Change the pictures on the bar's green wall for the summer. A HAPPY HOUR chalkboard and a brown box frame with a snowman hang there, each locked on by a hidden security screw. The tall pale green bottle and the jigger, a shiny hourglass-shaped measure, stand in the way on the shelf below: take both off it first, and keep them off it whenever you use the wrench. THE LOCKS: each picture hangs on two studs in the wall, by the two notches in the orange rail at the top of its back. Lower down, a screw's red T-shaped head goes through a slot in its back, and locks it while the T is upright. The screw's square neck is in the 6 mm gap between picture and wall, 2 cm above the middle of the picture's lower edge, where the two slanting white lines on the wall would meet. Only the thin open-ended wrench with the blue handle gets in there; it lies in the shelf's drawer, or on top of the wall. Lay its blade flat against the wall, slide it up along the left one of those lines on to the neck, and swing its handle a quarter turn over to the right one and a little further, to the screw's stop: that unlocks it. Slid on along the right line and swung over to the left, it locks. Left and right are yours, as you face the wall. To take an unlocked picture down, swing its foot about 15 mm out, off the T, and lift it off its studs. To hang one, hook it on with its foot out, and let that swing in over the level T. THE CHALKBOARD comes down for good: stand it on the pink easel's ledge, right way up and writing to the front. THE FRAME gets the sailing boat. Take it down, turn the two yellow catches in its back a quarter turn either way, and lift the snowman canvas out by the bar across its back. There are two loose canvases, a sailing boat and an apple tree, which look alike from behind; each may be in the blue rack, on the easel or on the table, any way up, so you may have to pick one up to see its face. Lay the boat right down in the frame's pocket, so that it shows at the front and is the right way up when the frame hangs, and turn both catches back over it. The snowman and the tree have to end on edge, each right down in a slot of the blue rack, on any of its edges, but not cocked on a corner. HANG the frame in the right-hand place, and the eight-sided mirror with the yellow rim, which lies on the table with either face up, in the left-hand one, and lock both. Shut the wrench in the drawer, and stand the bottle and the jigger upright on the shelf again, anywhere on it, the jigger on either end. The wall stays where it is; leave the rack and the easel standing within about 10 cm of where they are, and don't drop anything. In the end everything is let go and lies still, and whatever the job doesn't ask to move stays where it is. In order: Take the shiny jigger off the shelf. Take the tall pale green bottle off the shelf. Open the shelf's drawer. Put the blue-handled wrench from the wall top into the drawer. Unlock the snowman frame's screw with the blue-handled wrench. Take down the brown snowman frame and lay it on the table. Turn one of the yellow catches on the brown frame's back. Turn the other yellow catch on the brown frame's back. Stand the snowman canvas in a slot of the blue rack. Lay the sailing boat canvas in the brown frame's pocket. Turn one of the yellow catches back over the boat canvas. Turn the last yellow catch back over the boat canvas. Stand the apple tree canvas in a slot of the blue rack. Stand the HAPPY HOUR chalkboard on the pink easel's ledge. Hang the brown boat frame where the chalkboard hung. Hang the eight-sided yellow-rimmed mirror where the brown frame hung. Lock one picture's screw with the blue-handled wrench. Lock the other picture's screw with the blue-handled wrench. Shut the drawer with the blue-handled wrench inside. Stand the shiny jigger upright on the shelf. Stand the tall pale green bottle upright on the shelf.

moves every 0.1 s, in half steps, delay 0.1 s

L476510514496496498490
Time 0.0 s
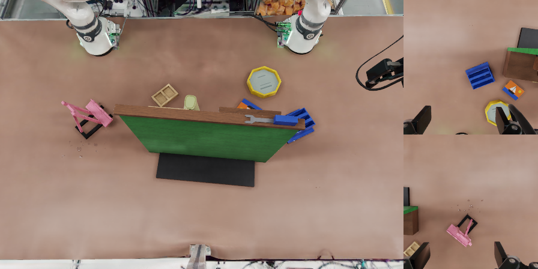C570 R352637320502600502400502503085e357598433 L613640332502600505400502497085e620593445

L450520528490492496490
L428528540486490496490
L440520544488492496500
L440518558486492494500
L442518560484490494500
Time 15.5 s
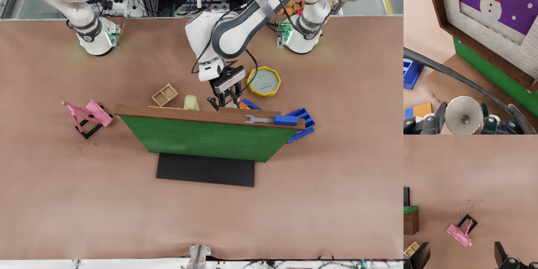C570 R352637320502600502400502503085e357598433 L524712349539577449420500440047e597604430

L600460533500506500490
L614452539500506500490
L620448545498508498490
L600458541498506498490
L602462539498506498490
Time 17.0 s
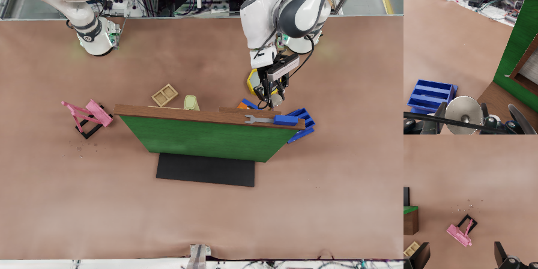C570 R352637320502600502400502503085e357598433 L565701351536577448417500444047e610591464

L572504472498506500490
L570508462498506498490
L566510454498506498490
L566514444498508498490
L566526434500508498490
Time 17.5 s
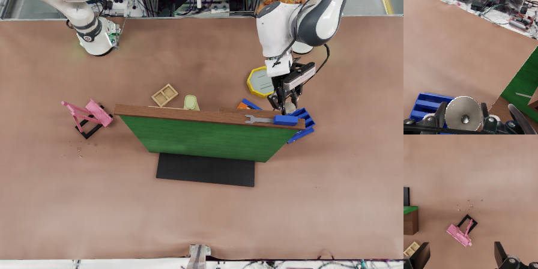C570 R352637320502600502400502503085e357598433 L577701342536576446417499444047e612591461

L564536428502506500490
L548534436502506500490
L542534430502506500490
L542532426502506502490
L530524442
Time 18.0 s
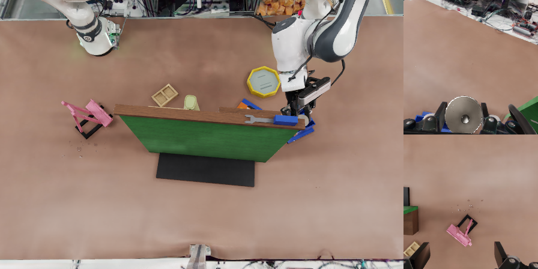C570 R352637320502600502400502503085e357598433 L587706330536576446416501446047e614592453

L534526438
L538528434500506502490
L530522446500506500490
L536526440500506502490
L538528434500506502490
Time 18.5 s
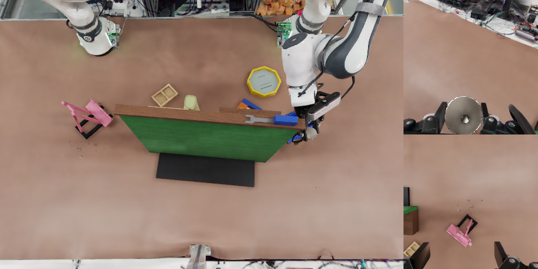C570 R352637320502600502400502503085e357598433 L593709321536576446416501446047e616594444

L544530424500506502490
L550534418500506504490
L540532430502506504490
L538542432502508504490
L536552434502508502490
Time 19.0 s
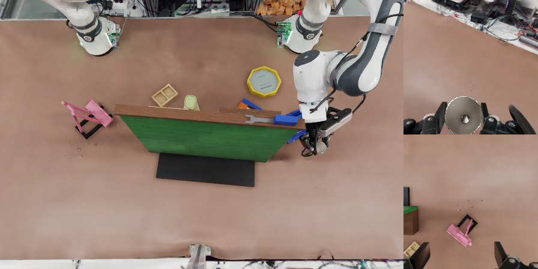C570 R352637320502600502400502503085e357598433 L602713309535576445416501446047e619598433

L528548446500508502490
L516558460500506502490
L508566474500504504490
L500570486
L496568492500504506490
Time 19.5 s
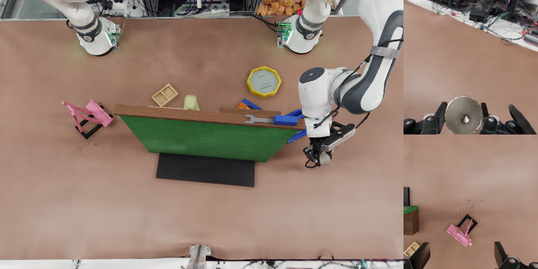C570 R352637320502600502400502503085e357598433 L607723301535576445415502448047e621603423

L494556494498504506490
L494542496
L494532496
L492526496
L492524498
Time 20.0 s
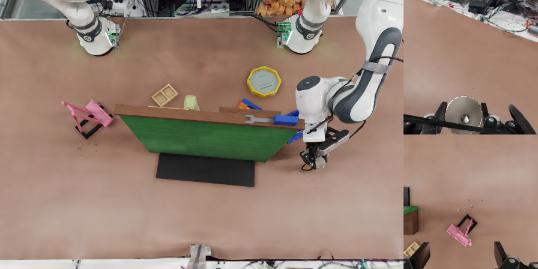C570 R352637320502600502400502503085e357598433 L607732301534576445414502449047e622608417

L492522498
L492520500
L492518500
L492516500
L494514500
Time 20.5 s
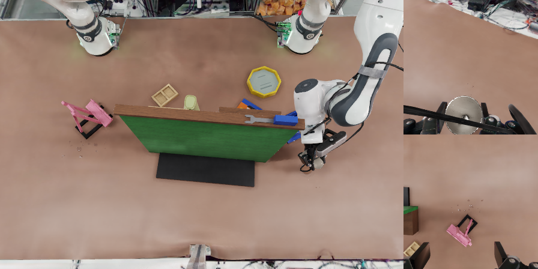C570 R352637320502600502400502503085e357598433 L607736301534576445414501449047e622609415

L494512500
L494514500
L494514500
L494514500
L494514502
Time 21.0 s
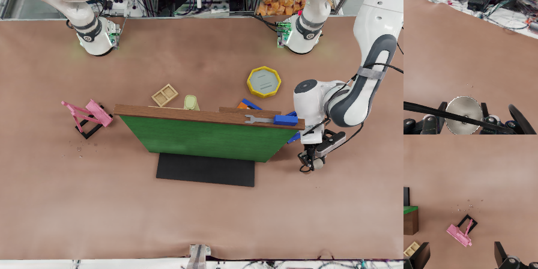C570 R352637320502600502400502503085e357598433 L607736300534576444414501449047e622610415

L494514502
L492514502502502504528
L492512504502500504528
L490512504502500504528
L492512504502500502521
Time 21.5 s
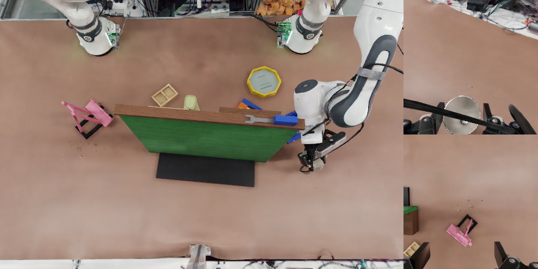C570 R352637320502600502400502503085e357598433 L607737300534576444414501449060e622610415

L496504502502500502509
L500496500
L502490500
L502490500
L504492504
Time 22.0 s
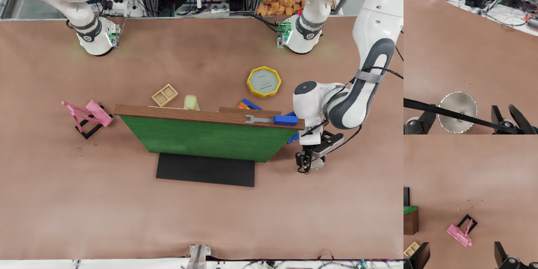C570 R352637320502600502400502503085e357598433 L606739300532577444414500449075e622611413

L504494506
L504496506
L504496506
L504496506
L504496506
L504494506
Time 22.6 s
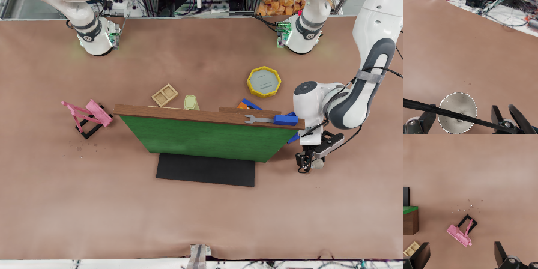C570 R352637320502600502400502503085e357598433 L606739300532577445414500449075e622611414

L504494506
L502496506
L502498506
L502500506
L502500506
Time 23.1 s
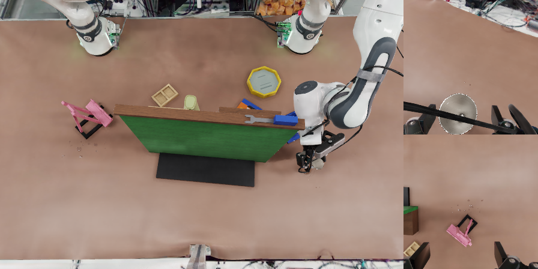C570 R352637320502600502400502503085e357598433 L606738300533577445414500449075e622611414

L502500504
hold
hold
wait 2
R528504510494502502500 L492490508
R556508518490504502500 L488478516
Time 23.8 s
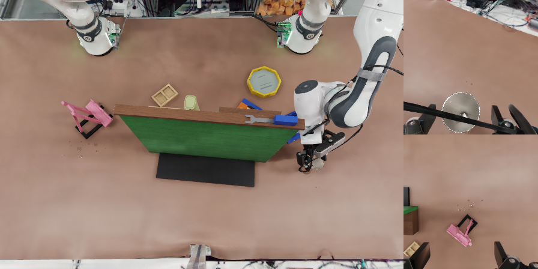C570 R353637320502600502400502503085e357598434 L606738301533577445414500449075e622610415

R582514530484506504500 L484466524
R574512538486506504500 L484466522
R574510550486506506500 L484462526
R570512554484508508500 L484462528
R574514554482510508500 L484462530
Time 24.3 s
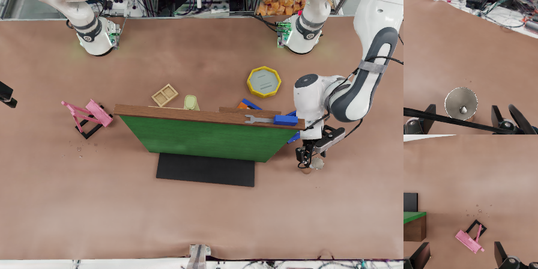C570 R366639321501600494400502505085e360595442 L604733304532577445414500449075e621607419

R560516548484508508500 L486468526
R562516550484508508500 L486466526
R564516548482508508500 L486464526
R572518546480508508500 L484462528
R558514542484508506500 L486466524
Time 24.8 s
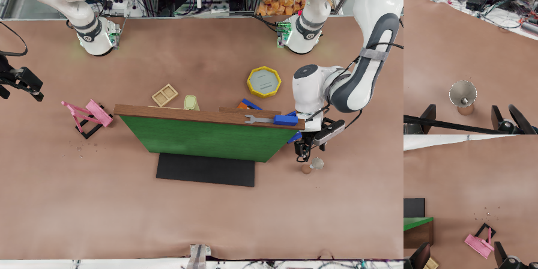C570 R381641326498599485400500509085e361592454 L601727309531577445414499449075e620603425

R560514544484508508500 L486464524
R560514542482508508500 L486462526
R570514542480510508500 L486460528
R558512538482508506500 L488464524
R558514540482508506500 L494474516
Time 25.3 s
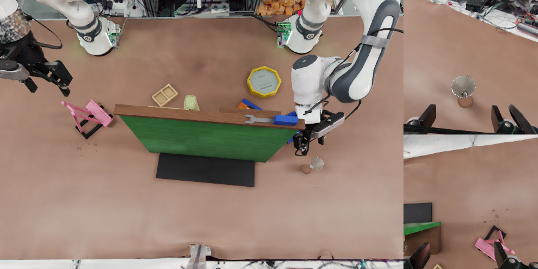C570 R397644332495597475401498514085e363590463 L598721313531578445414499450075e619599431

R558514540480508508500 L498484508
R566516540480508508500 L500492504
R554514536482508506500 L498496500
R556516536482508506500 L498496498
R556518534480508506500 L496496498
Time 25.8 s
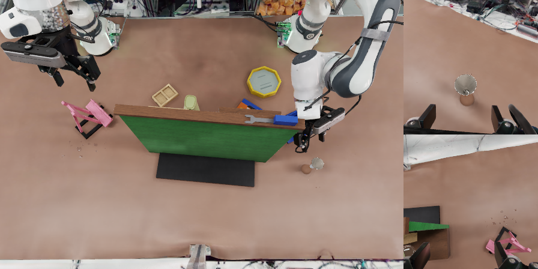C570 R411647337492594467402497517085e364590468 L599720315532577445414500449075e619598434

R566522536478508508500 L496496496
R554518532482506506500 L496496496
R554522534482506506500 L496496494
R554522532480508506500 L498496494
R562526532478508506500 L498496494
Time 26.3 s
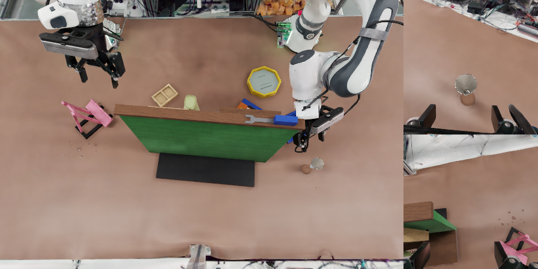C570 R423651341488591459402496520085e366591470 L598719315533577445414500449075e618598434

R550522528482506504500 L500498496
R554526528482506504500
R554530524482508504500
R566536524480508506500
R556534518484506504500
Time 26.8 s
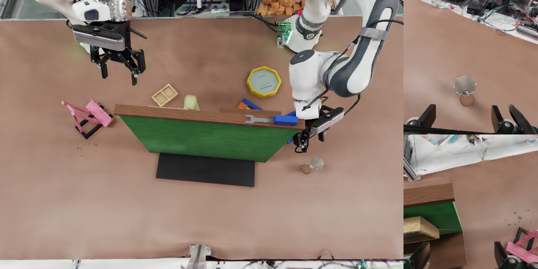C570 R436657348483585450403496526085e368591471 L598719315533577445414500449075e618598434

R562540516484504504500
R564542512484504502500
R574548514484506502500
R564542512486504502500
R566544512486506502500
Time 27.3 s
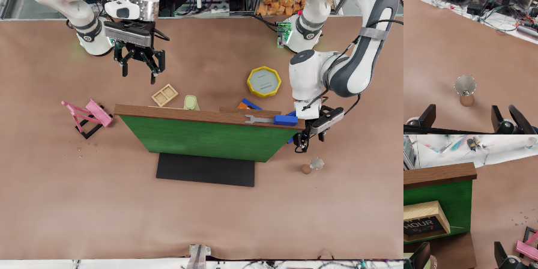C570 R448664352480580443404496528085e371591468 L598719315533577445414500449075e618598434

R568542512486506502500
R576544516486508504500
R566534512488506502500
R572536510488506502500
R574536508488506502500
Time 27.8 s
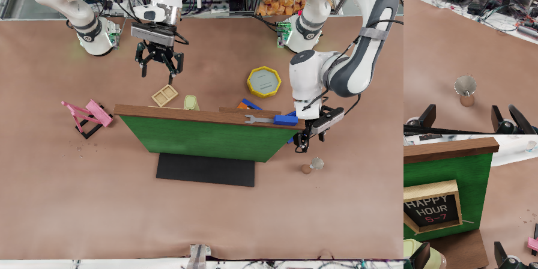C570 R459673357477574437405497531085e376593459 L598719315533577445414500449075e618598434

R582542512486508504500
R568534508490506502500
R572538510490508502500
R574538508488508502500
R576538510486508502500
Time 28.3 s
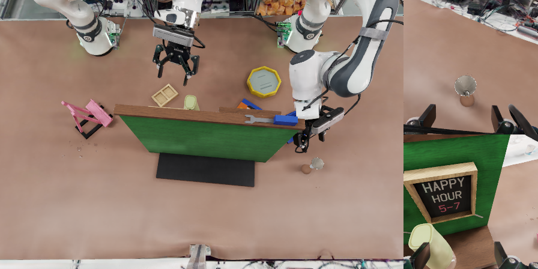C570 R470680360473568432406497534085e382597447 L598719315533577445414500449075e618598434

R586546515486508500500
R586548515486508500500
R582544512486508502500
R572538508488508502500
R554536492490506502500
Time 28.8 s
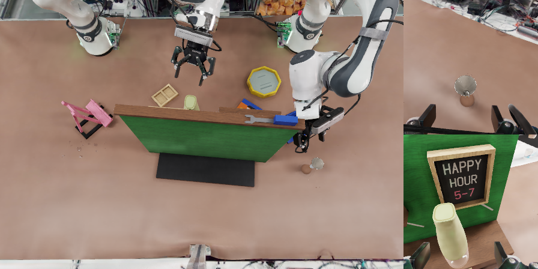C570 R483688365470562428407498537085e393605438 L598719315533577445414500449075e618598434

R538532482490506500500
R524528474492504500500
R518522474492504500500
R514516478492504500500
R514512482492504500500
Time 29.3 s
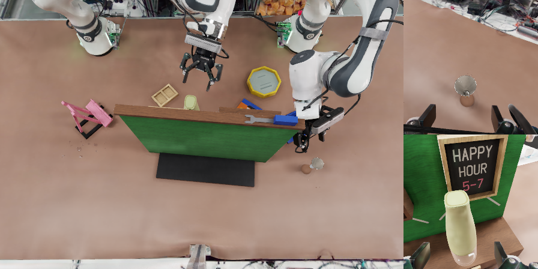C570 R487695363469560427408499538085e399610433 L598719315533577445414500449075e618598434

R514510486492504500500
R514510486494504500500
R514510486494502500500
R514506488494502500500
R510502490494502500500
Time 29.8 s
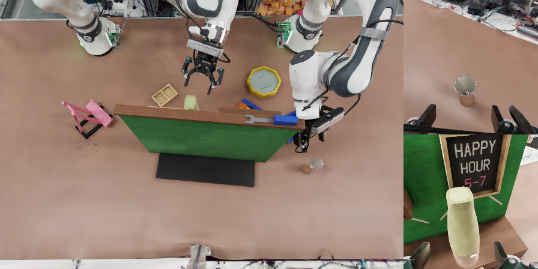C570 R488698361468559426408499539085e401613432 L598719315533577445414500449075e618598434

R510498492494502500500
R508494494494502500500
R508494494494502500500
R508494494
R506496496
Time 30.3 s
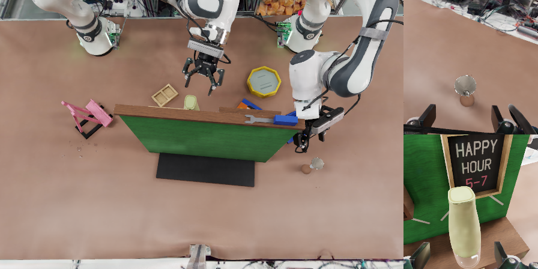C570 R489698361468558425408499539085e402614432 L598719315533577445414500449075e618598434

R504500496
hold
hold
hold
hold
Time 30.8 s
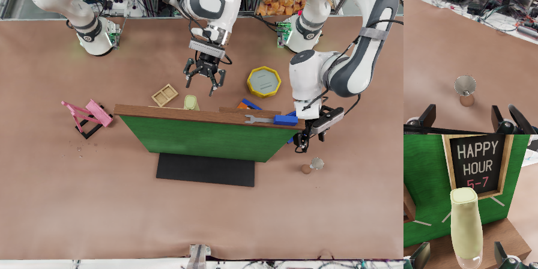C570 R490698360467557425408500540085e403615431 L598719315533577445414500449075e618598434

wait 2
R492514488
R486530476
R480540462
R478548456
R484540466
R490526482
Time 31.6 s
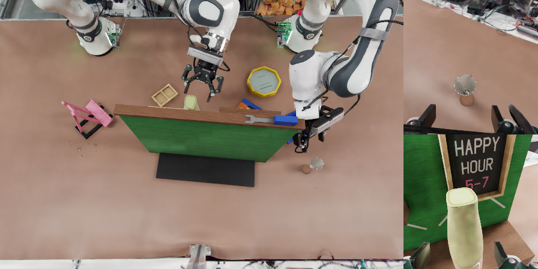C570 R487703354465556425409499541085e403616429 L598719315533577445414500449075e618598434

R496514494
R500506502
R498510496
R494514490
R488518484
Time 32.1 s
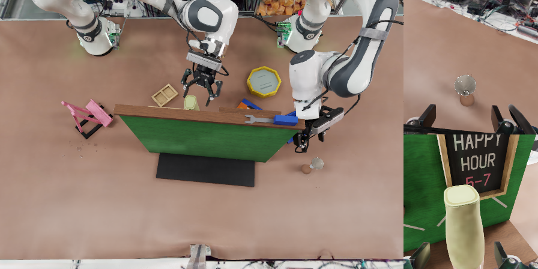C570 R487704353466557425409500541085e403617428 L598719315533577445414500449075e618598434

R484522478
R484524478
R486526478
R486526478
R486524480
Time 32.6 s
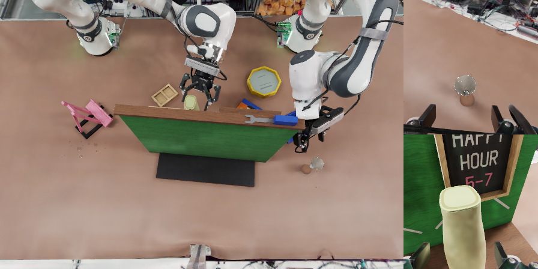C570 R485707349466557425409500541085e403618426 L598719315533577445414500449075e618598434

R486524480
R486522482
R488518486
R490518488
R490518488
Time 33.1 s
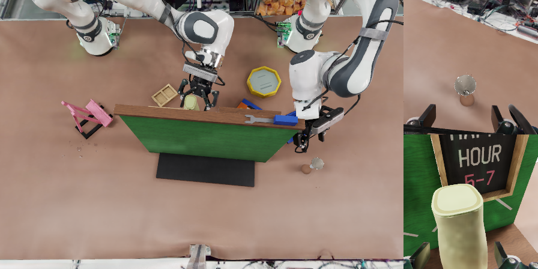C570 R483709345466557425409500541085e402619425 L598719315533577445414500449075e618598434

R490518488
R490516488
R490516488
R492512492
R494510496
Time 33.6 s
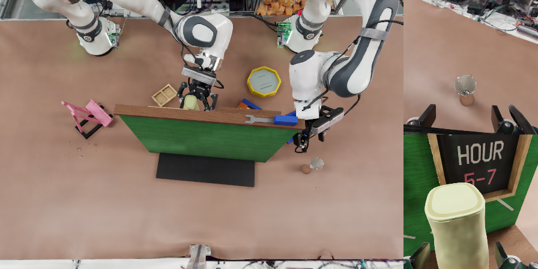C570 R482711343466556425409500541085e402619424 L598719315533577445414500449075e618598434

R494508498
R496508500
R494506500502498500460
R494504500502500500460
R496500502500500500460
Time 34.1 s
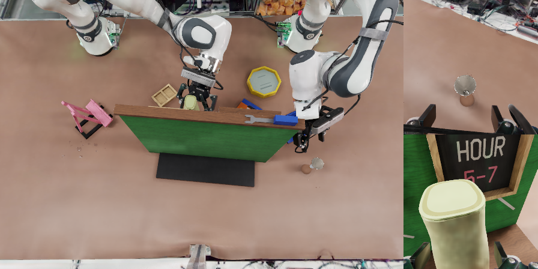C570 R482712343467557425408500540070e402620424 L598719315533577445414500449075e618598434

R498496502500500500460
R498496502500500500460
R498496502500500500460
R498496502500500500460
R498496502
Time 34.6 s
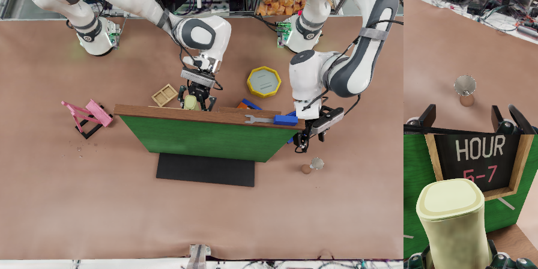C570 R482712343467557425408500540068e402619424 L598719315533577445414500449075e618598434

R498496502
R498496502
R498496502
R498496502
R498496502
R498496502
R498498502
R498498502
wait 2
R500478504
R500460508
R502454522
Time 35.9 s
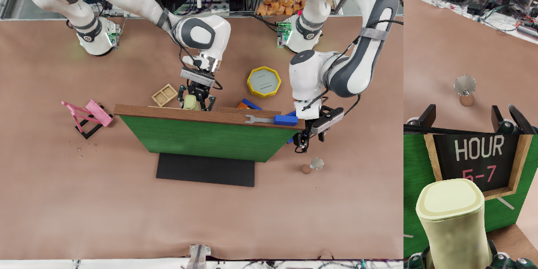C570 R482712343467557425408500540068e401619424 L598719315533577445414500449075e618598434

R502454532
R498462538
R496472528
R494478524
R496482520
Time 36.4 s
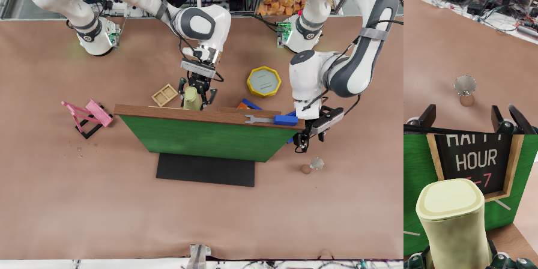C570 R483707348469558424408501539068e400616427 L598719315533577445414500449075e618598434

R496482520
R498482522
R498480522
R500478522
R500480520
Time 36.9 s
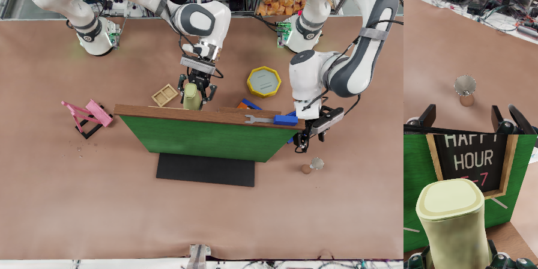C570 R483706351469558425408501539068e399614428 L598719315533577445414500449075e618598434

R498482514
R498484510
R498486506
R498488504
R498488504
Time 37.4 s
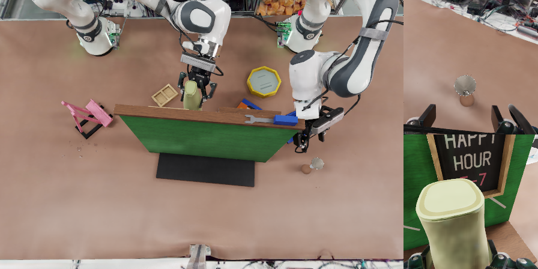C570 R483705353468558425408500539068e399613429 L598719315533577445414500449075e618598434

R500488504
R502490502
R504494498
R504498494
R504500492
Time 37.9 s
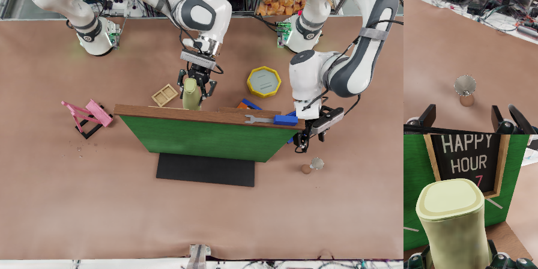C570 R482703354467557425408500540068e399613430 L598719315533577445414500449075e618598434

R504502494
R504504496
R504504498
R504506500
R504506500
R504506500
R504506500
R504506498
R504506498
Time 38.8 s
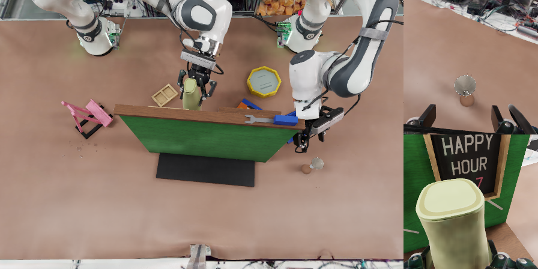C570 R482703353467557425409500540068e400613430 L598719315533577445414500449075e618598434

R504504498
R502504498
hold
hold
hold
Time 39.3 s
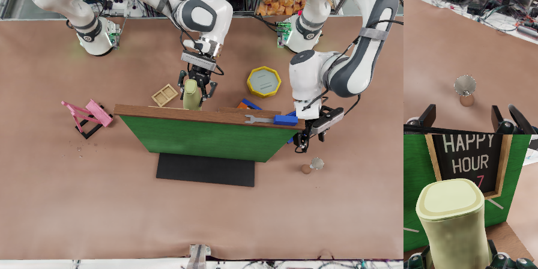C570 R483704353467557425409500541068e400613430 L598719315533577445414500449075e618598434

hold
R470494500
R440490502
R422488502500502500490
R398482505
R384474509
R380472513496502500490
R372472515
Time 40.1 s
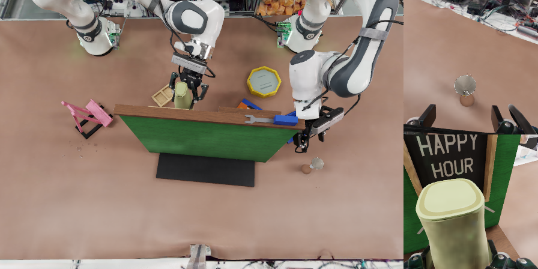C570 R473703351465559427409498542068e394609431 L598719315533577445414500449075e618598434

R370474515
R370478513496502498490
R394482513
R394484507494504498490
R392488501494504498490
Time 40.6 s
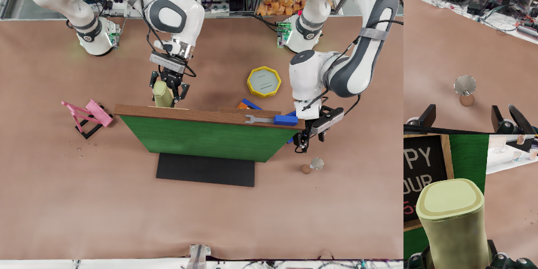C570 R454700350464558427410498543068e384600440 L598719315533577445414500449075e618598434

R384490497496504498490
R402492499496504496490
R400492493496504496490
R398492489496504498490
R394494483
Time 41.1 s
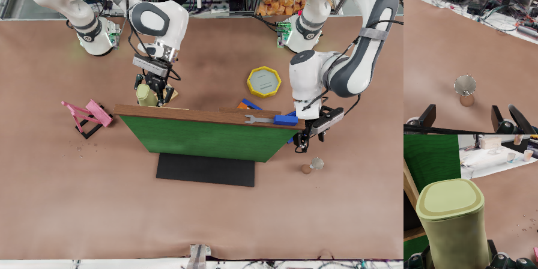C570 R442701347463558428411499545068e379597445 L598719315533577445414500449075e618598434

R390498473
R390500465494500500490
R398500463
R400502459494500500490
R404502459
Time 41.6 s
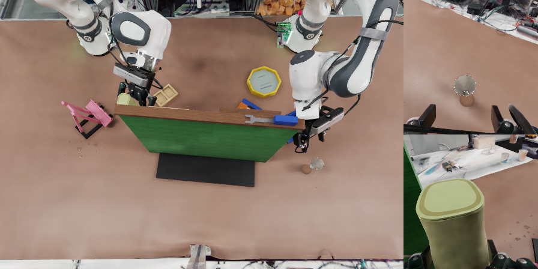C570 R426702339461559429412499547068e375595447 L598719315533577445414500449075e618598434

R418500466
R418502466
R418504464496500500490
R434502478
R430506472
